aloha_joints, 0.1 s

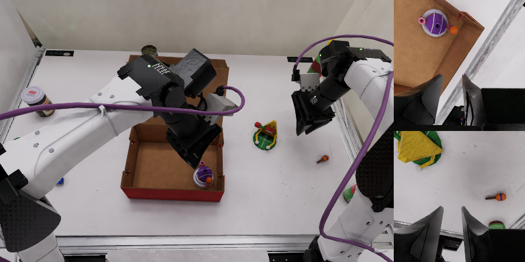R joints -6 111 97 -71 -8 -17, 354 -330 112, 9 12 -99, 19 -98 -10, 27. L joints -46 110 109 -73 22 7, 230 -10 184, -9 -44 -89, -81 -50 32, 30. Camera -1 5 702, 51 -4 -86, -2 -100 4
[-0.795, 1.915, 1.900, -1.280, 0.384, 0.123, 0.34, -0.106, 1.944, 1.694, -1.241, -0.140, -0.292, 0.30]

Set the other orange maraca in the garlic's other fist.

[-0.770, 1.943, 1.906, -1.294, 0.381, -0.148, 0.35, -0.176, 1.900, 1.631, -1.241, -0.088, -0.095, 0.30]
